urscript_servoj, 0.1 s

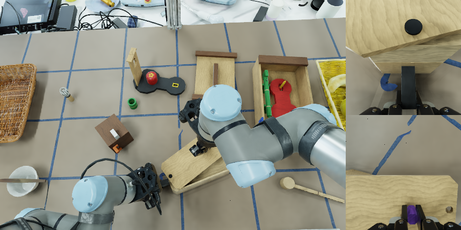R joints 111 -87 121 -125 -91 -15, 372 -86 126, 0 0 -100, 59 -81 0, 15. L joints -101 -98 -157 -1 67 57, 271 79 22, 15 -43 -89, -95 -33 0, 17. Camera 174 -3 817, 41 3 -91, -3 -100 -4
servoj([1.9419, -1.5157, 2.1089, -2.1842, -1.5805, -0.2661]) # right
rq_move(210) # right
servoj([-1.7594, -1.7069, -2.7323, -0.0172, 1.1622, 0.9985]) # left
rq_move(204) # left

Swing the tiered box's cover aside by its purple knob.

servoj([1.9544, -1.4702, 2.0551, -2.1759, -1.5801, -0.3865]) # right
rq_move(254) # right
rq_move(255) # left
